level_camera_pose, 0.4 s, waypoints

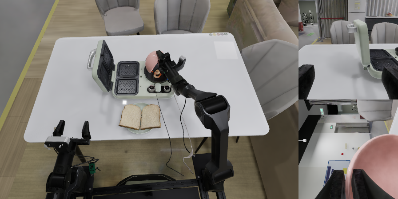R 37 676 666, -45 -7 89, -5 100 5, 6. L -321 687 291, 3 1 100, 100 3 -3, 83. Camera 884, -1 86 51, 100 2 0
R509669416455493589495600505006 L420672323503501600600503497083

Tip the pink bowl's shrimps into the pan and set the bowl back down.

R514669416460482590479597510000
